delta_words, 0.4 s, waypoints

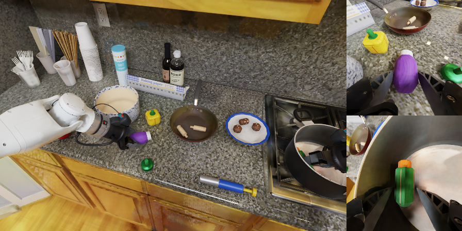R 448 590 342, -39 88 28, 92 39 8, 56. L -148 644 485, 60 77 22, 34 1 -94, 50. Camera 668, 0 72 69, 100 0 0

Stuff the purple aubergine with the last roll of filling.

R up 50 tipaway 0 open 1 L up 1 tipaway 0 close 42
